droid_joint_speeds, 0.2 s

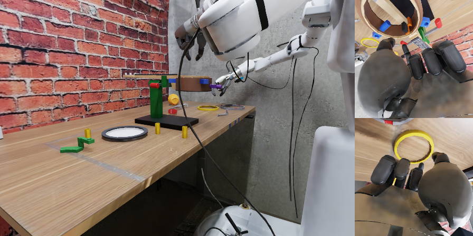R joints -49 -72 -18 -61 -2 43 26, 514 -463 101, -1 28 -96, -100 7 3, 30, tips -65 -143 229, -61 -182 228, -30 -140 134, -6 -137 139, 10 -146 127. L joints 24 49 48 -156 59 60 -62, 445 31 303, 9 -26 -96, 99 8 7, 21, tips -58 155 217, -56 185 217, -28 153 120, -7 157 116, 12 161 110. Camera 28 820 242, 52 -83 -22, -85 -53 0

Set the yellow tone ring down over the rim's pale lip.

[0.04, 0.19, 0.07, 0.16, -0.29, 0.12, -0.06, 0.70, 0.000, 0.000, 0.000, 0.000, 0.000, 0.000, 0.000, 0.000, 0.000, 0.000, 0.000, 0.000, 0.000, 0.000, 0.000, 0.00, 0.00, 0.00, 0.00, 0.00, 0.00, 0.00, 0.75, 0.000, 0.000, 0.000, 0.000, 0.000, 0.000, 0.000, 0.000, 0.000, 0.000, 0.000, 0.000, 0.000, 0.000, 0.000]
